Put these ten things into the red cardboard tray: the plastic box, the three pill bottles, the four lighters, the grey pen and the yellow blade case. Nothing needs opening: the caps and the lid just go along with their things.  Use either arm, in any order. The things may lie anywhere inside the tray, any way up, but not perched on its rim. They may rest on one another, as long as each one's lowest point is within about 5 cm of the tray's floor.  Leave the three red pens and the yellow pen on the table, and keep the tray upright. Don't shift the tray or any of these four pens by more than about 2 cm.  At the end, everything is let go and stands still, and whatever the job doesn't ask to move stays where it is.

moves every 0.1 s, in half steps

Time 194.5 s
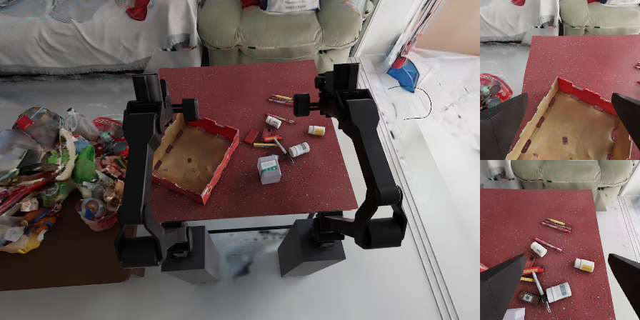C560 R557650390494565576599497510087 L445649383498562579600499504087

R511528511492492492464 L477506489498496500500
R525556521487484483464 L453512478496492498500
R536586530472462466480 L416520460490476495500
R544598536460446456500 L395522448488466495500
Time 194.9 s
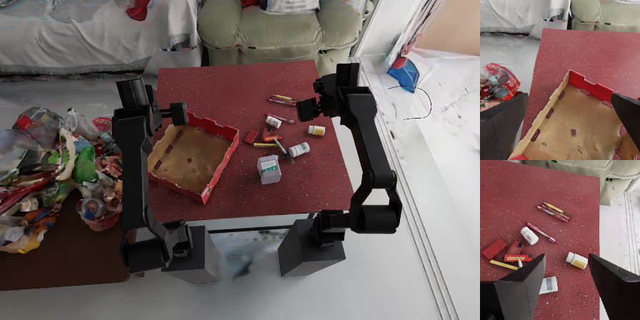C560 R562663394492576565595485529049 L433651378491566575599497515086

R542598534456434456506 L381526442486454495500
R538588530456432460500 L381524440488446495500
R537584528458428468500 L383524440492444498500
R539586528457424472500 L379524440494442500500
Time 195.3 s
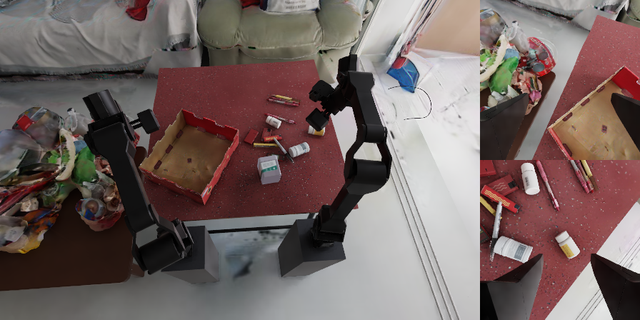C560 R571681400489594534563481575050 L409656366467571562587497550086

R544594532459424480500 L383524442498450502500
R546600536459422486500 L385522444500456502500
R538584530470444494500 L412518459502472502500
R531566524484466499500 L439510471502486502500
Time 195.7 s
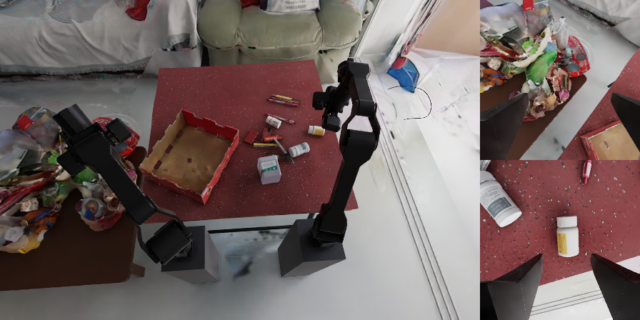C560 R579699406487599504522499598050 L389661356451571551570498571086

R517532513494488500500 L473504487
R506510506 L490500495
hold
hold
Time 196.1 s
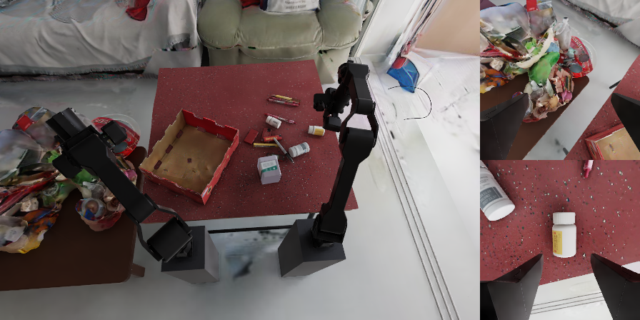C560 R580702408486599502519500598050 L387661355451571551570498571086

hold
hold
R492520502
R484542501502498498500
R486554501
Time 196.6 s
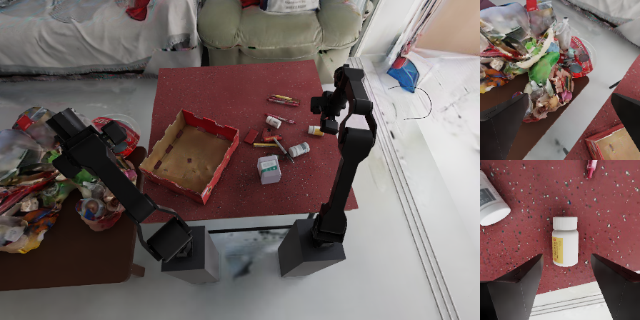C560 R578708408487599503518500598050 L387661355451571551570498571086

R490554503
R494542504
R496536502
R500518500500500500460
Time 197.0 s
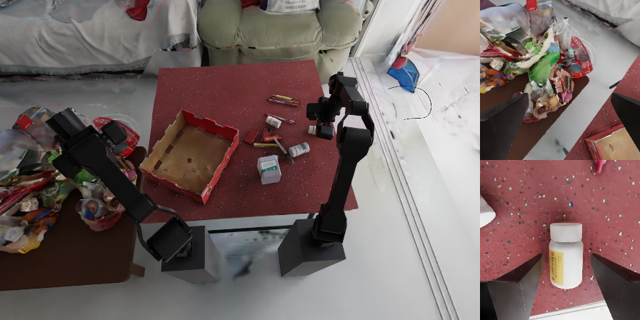C560 R577715408487599503518499598043 L387661355451571551570498571086

R500508498500500500460
R498500498500500500464
R500498500500500500469
R500486500500500500469
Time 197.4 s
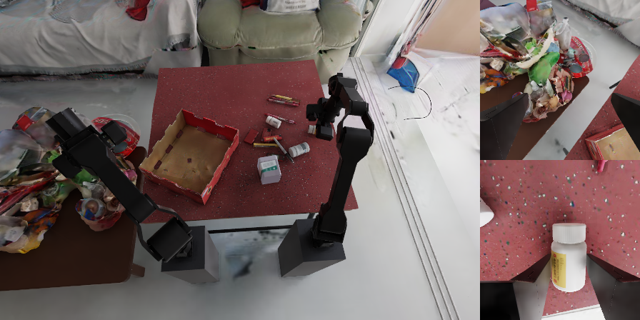C560 R577716408487599503518499598032 L387661355451571551570498571086

R500472498500500500469
R500448498
R500430498
R500452498
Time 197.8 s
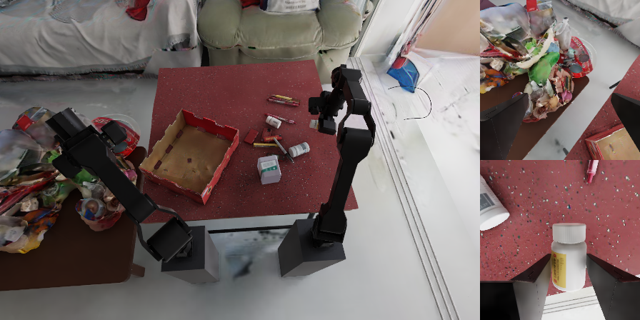C560 R577706408487599503518499598032 L387661355451571551570498571086

R500484500
hold
hold
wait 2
R470490492
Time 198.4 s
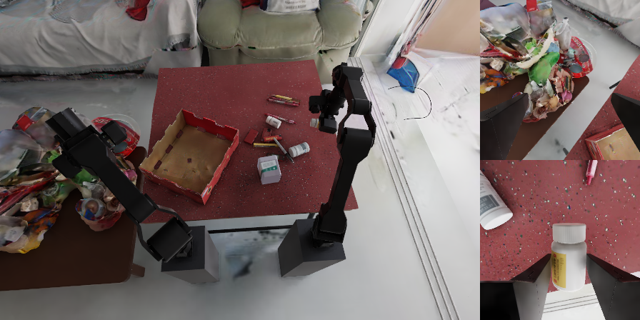C560 R576705408487599503518499598032 L387661355451571551570498571086

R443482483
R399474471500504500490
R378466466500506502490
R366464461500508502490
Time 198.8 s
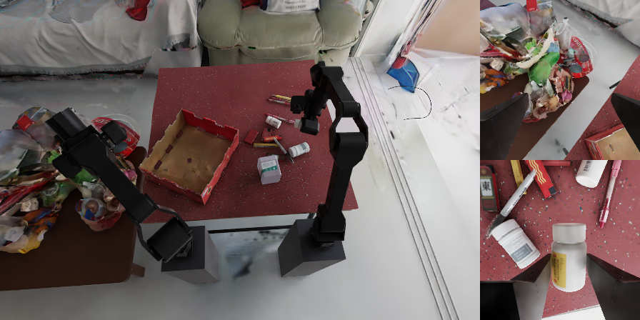C560 R559700403487599504520499598032 L387661355451571551570498571086

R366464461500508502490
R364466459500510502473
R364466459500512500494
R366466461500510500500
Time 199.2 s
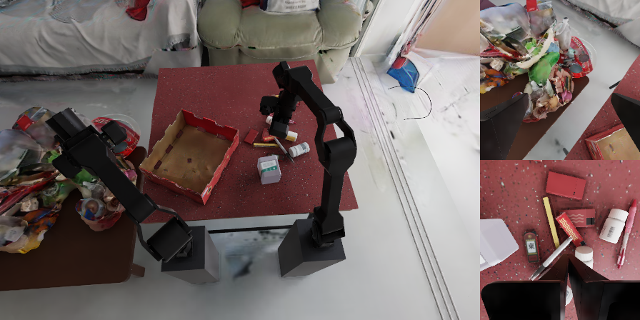C560 R528692395487599505527499596000 L387661355451571551570498571086

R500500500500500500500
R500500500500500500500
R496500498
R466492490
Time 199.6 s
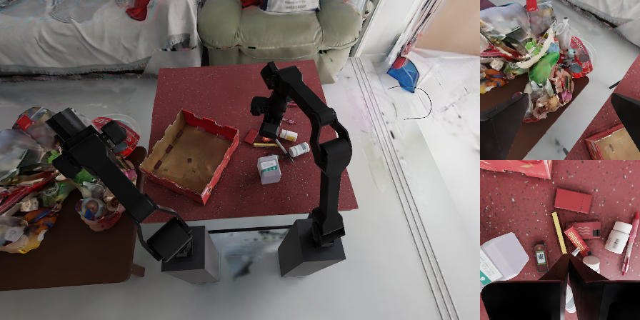C560 R524691393488599505528499596000 L387661355451571551570498571086

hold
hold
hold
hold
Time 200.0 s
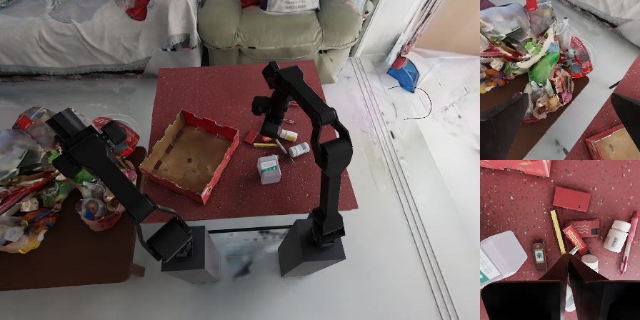C560 R525691394488599505528498596000 L387661355451571551570498571087

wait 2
R530514508500502500540
R555526513500504500540
R595540525498510500540
R617546530498514500521
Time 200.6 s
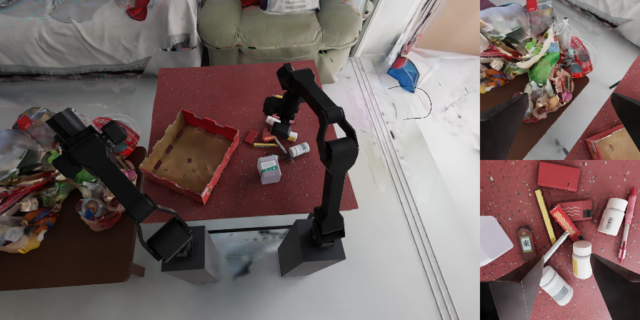C560 R538696397488599505533499595049 L387661355451571551570498571087

R601540525500512502500
R573530518500506500500
R532514510
R512504503
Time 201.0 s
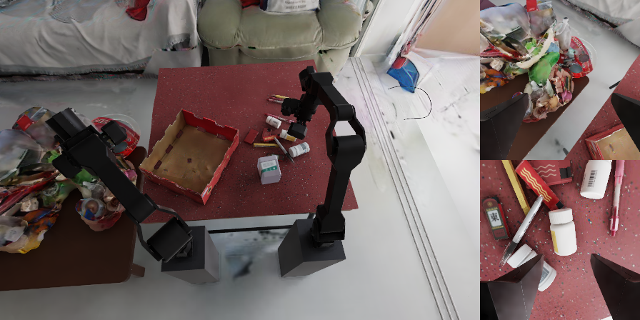C560 R551702400488599505537500593050 L387661355451571551570498571087

hold
hold
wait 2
R492522504500490500500
R482546507500480500500
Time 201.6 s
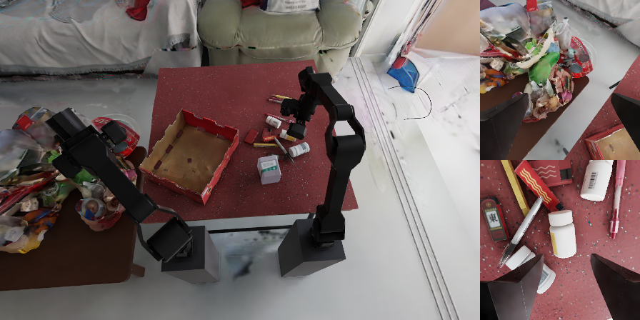C560 R550704401488599505533499594050 L387661355451571551570498571087

R484560505500478500500
R488560503500484500500
R494548502500492500500
R494538500
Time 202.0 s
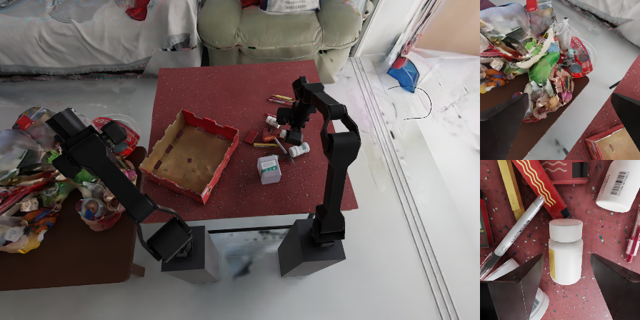C560 R548715402487599504524499597050 L387661355451571551570498571087

R496520498498500500460
R498508498498500500460
R498502500500500500464
R498500500500500500469
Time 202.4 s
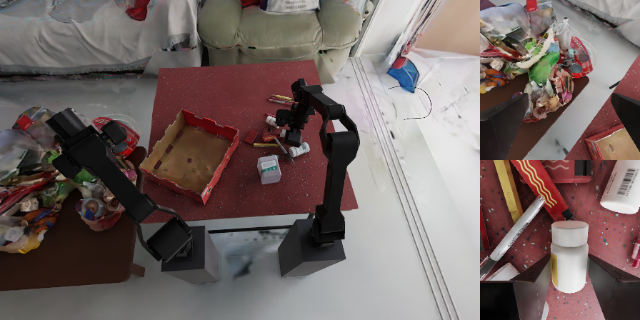C560 R548716402487599504524499597032 L387661355451571551570498571087

R500488498500500500469
R500472498500500500469
R500448498
R500430498
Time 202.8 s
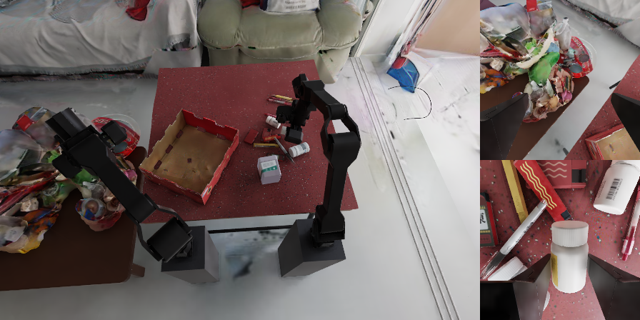C560 R548709402487599504524499597032 L387661355451571551570498571087

R500454500
R500486500
hold
hold
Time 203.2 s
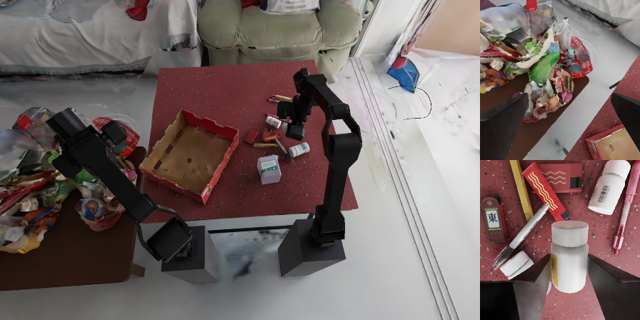C560 R548705402487599504524499597032 L387661355451571551570498571087

hold
R472482491
R447464481
R405444471500504502490
R384436464500508502490
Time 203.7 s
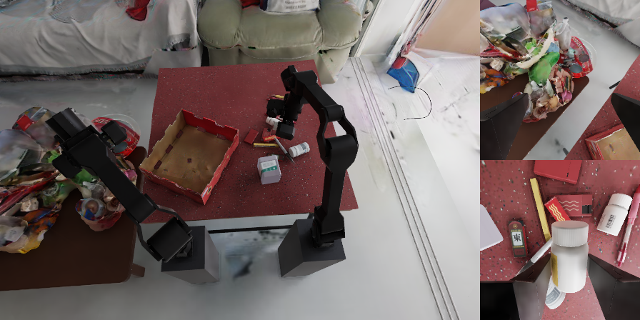C560 R534698397487599504525500597032 L387661355451571551570498571087

R368440459502508502490
R364450457500510500490
R360464457500510500490
R358474455500512502490
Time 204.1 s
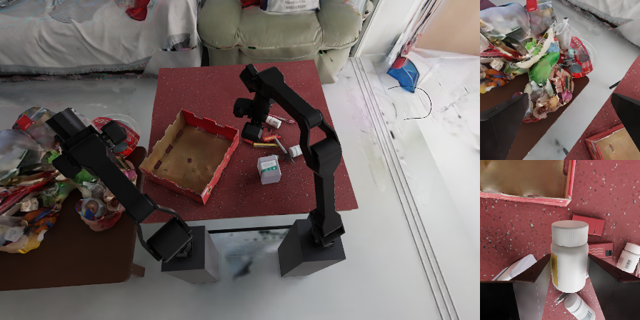C560 R506688389487599505531499595032 L387661355451571551570498571087

R356488456500512502490
R356494456500512502490
R362502457502510504490
R370506459504508504490
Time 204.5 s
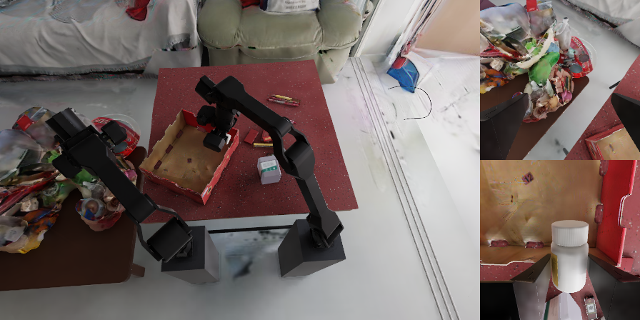C560 R478688380486599507538499592032 L387661355451571551570498571087

R409546475502506502490
R447582485498506498490
R478606497
R494610500498500498490
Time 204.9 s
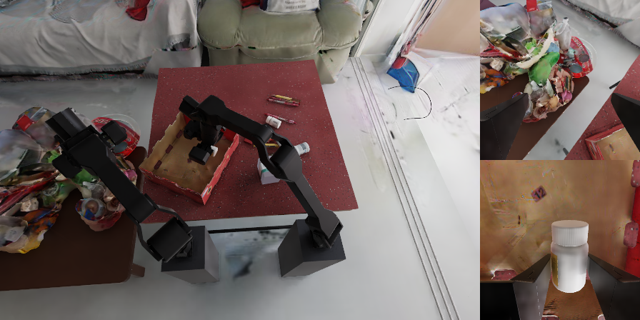C560 R468705377488599507541499591032 L387661355451571551570498571087

R498586502
R500560502
R500528500500500500515
R500512500500500500515
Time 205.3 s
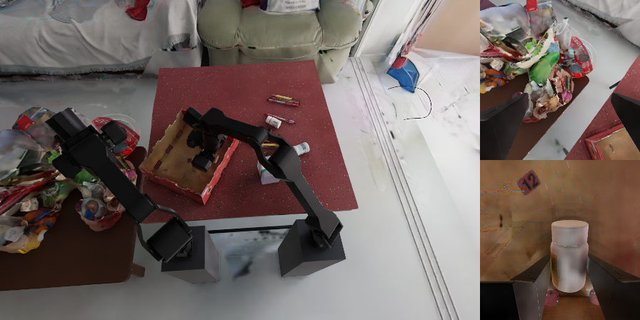C560 R469715377488599507541499591039 L387661355451571551570498571087

R500502500500500500514
hold
hold
hold
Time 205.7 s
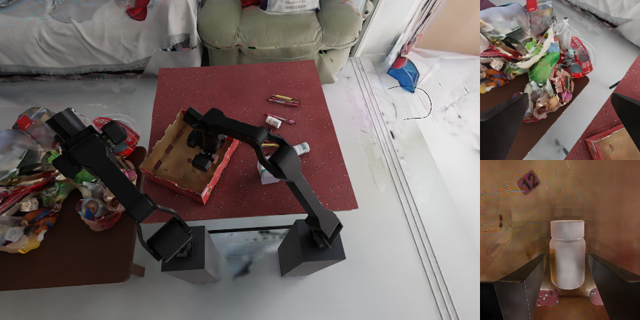C560 R469715377488599507541499591045 L387661355451571551570498571087

hold
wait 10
R500470500
R500440500
R514404509
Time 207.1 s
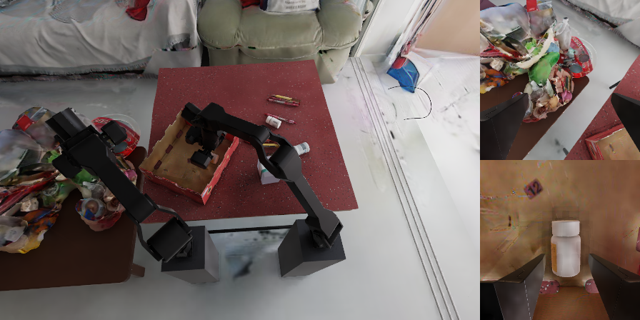C560 R469708377488599506541499591045 L387661355451571551570498571087

R529386518500502500500
R566408542500506498500
R595440557500508498500
R612480570498508496500
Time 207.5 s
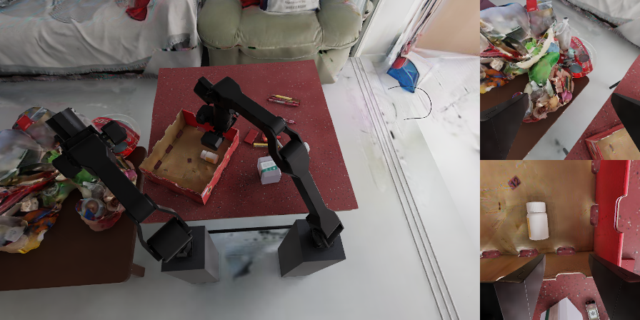C560 R483692386489599507545499589045 L387661355451571551570498571087

R618496572498508496500
R620512574500508496500
R622520575500510496500
R618526572498510496500
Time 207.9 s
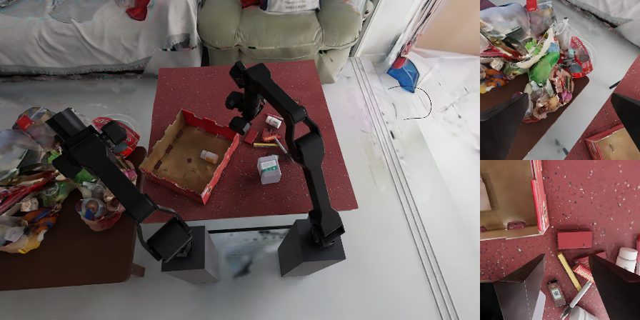C560 R507693401492599507550498586045 L387661355451571551570498571087

R618528572498510496500
R616534572500506496500
R612534572500506498500
R587528557
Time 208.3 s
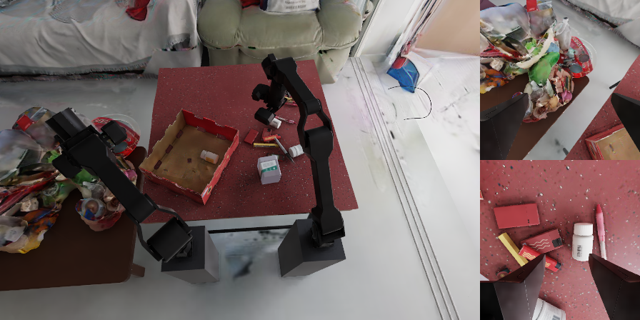C560 R530700415494600507555498584045 L387661355451571551570498571087

R562520539
R527510517
R508504504
R498502500
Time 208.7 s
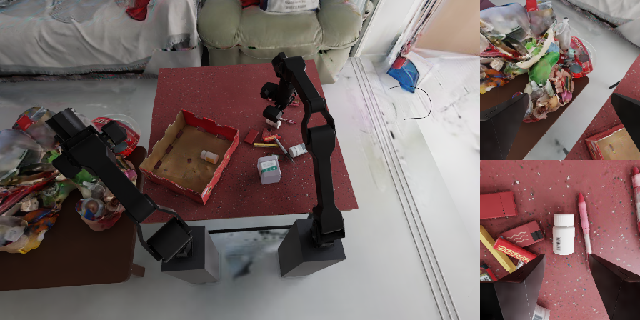C560 R535702418494600506554498584045 L387661355451571551570498571087

hold
hold
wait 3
R496522504498500498506
R492546508496502498506
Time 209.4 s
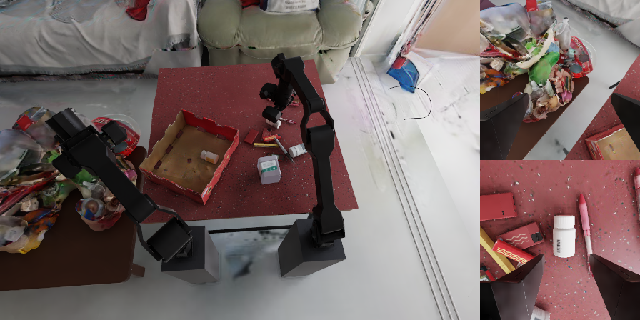C560 R535705419494600506555499584050 L387661355451571551570498571087

R492558508
R494560506
R496548504
R498536502
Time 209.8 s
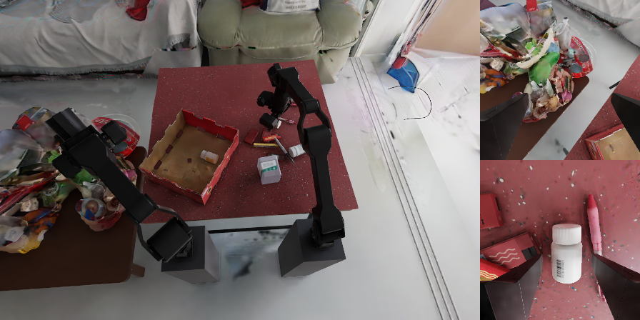C560 R534715420494600504555499583052 L387661355451571551570498571087

R500518500498500500460
R500508500498500498460
R500502500500500498464
R498498500500500500471
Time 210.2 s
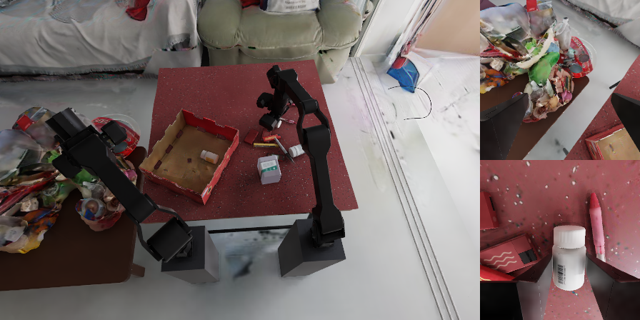C560 R533717420495600504555499583030 L387661355451571551570498571087

R502486498500500500471
R500472500500500500471
R500448498502500502490
R500430500506500502490
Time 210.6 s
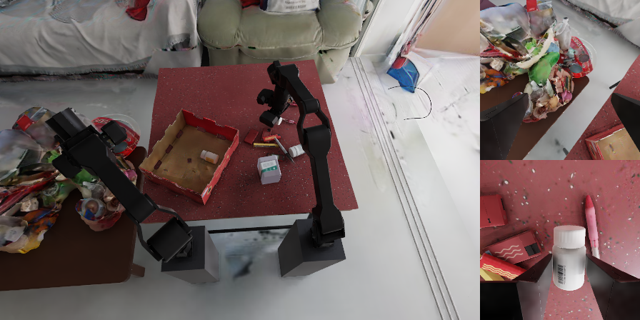C560 R534710420495600505555499583030 L387661355451571551570498571087

R498454500
R498484500
hold
hold
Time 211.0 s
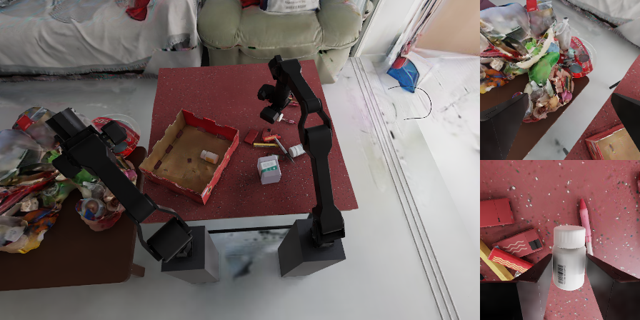C560 R534706420494600506555498583030 L387661355451571551570498571087

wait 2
R483476485504498500490
R466452470506498502490
R431434444502496502490
R408432425496496500490
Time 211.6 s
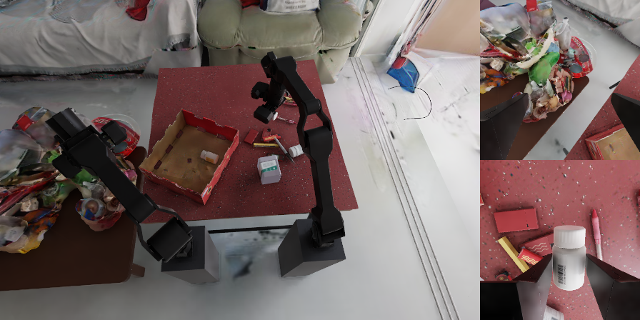C560 R524696413493599508554497584030 L387661355451571551570498571087

R390444412494494498490
R385458408496492500490
R385476408498492500490
R383488404498492500490
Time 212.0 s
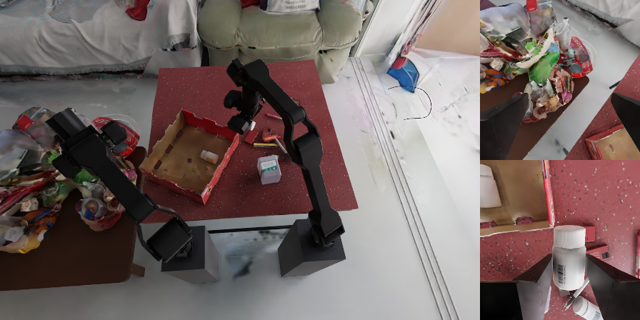C560 R501688394494600505549499587030 L387661355451571551570498571087

R383494406500492502490
R383498406500490502490
R381504406500490504490
R383510406500492504490
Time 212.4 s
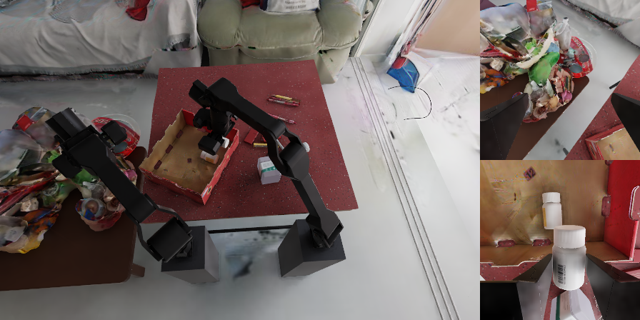C560 R477689375492600504543499590030 L387661355451571551570498571087

R404548423498494500490
R423582442498496498490
R458606470
R483610487498500498490
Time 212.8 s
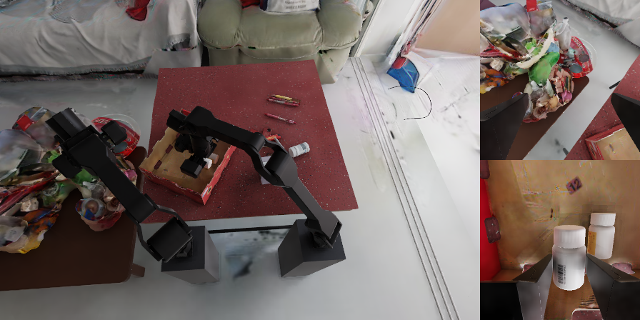C560 R464705364493600503541500591030 L387661355451571551570498571087

R496586500
R498562502
R500530500500500500517
R500512498500500500517
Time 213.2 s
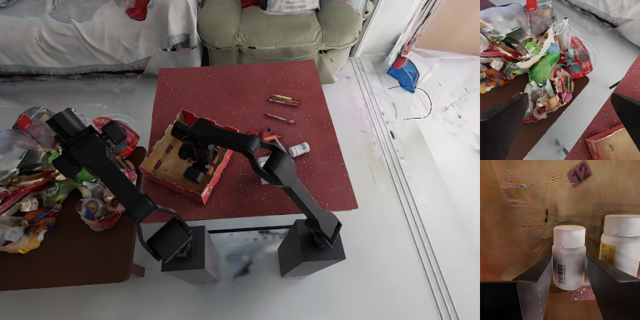C560 R464716364494600503541500591038 L387661355451571551570498571087

R500502500500500500516
hold
hold
hold
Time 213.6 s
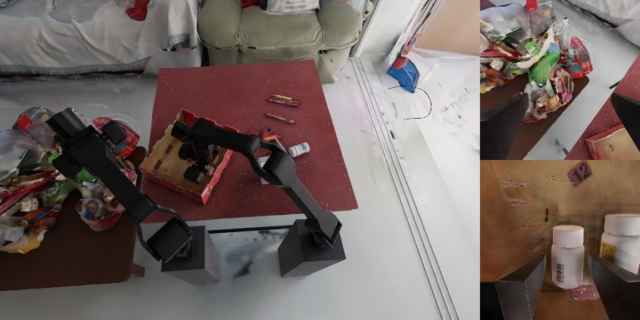C560 R464716364494600503541500591045 L387661355451571551570498571087

hold
hold
R500468500
R502436500
R516398503500494500500
